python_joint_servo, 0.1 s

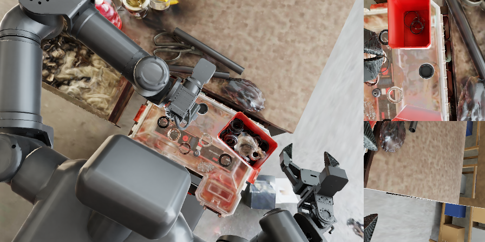R joints 19 -8 -28 -153 17 71 58, 378 -342 183, 78 21 -58, 27 -96 2, 95. L joints 86 148 73 -129 169 -5 77, 274 18 134, -1 0 -100, -5 -100 0, 3. Camera 148 -50 1061, 12 7 -99, 50 -87 0
right.servo_j([0.325, -0.146, -0.487, -2.665, 0.295, 1.240, 1.009])
right.gripper.move(0.095)
left.servo_j([1.504, 2.574, 1.266, -2.246, 2.954, -0.093, 1.343])
left.gripper.move(0.003)

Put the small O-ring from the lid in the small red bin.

left.servo_j([1.480, 2.484, 1.249, -2.206, 2.944, 0.033, 1.321])
left.gripper.move(0.000)
